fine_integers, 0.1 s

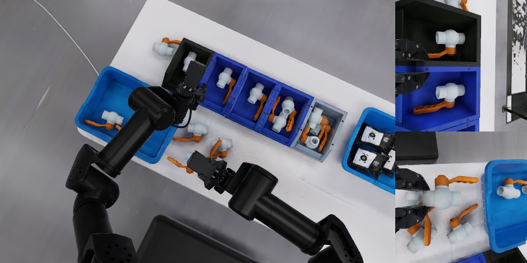R 345 163 82, 14 40 -91, 99 -13 9, 28. L 587 308 67, 58 1 -82, 2 -100 0, 23. Camera 210 125 1410, 17 8 -98, 45 -89 0
34520,16259,8214,-21443,-19193,-5596,2809,58734,30757,6678,-29881,-233,-9466,2268

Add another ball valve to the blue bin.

35400,15699,9260,-23036,-17291,-5577,0,58527,30738,6483,-29917,-214,-9374,0
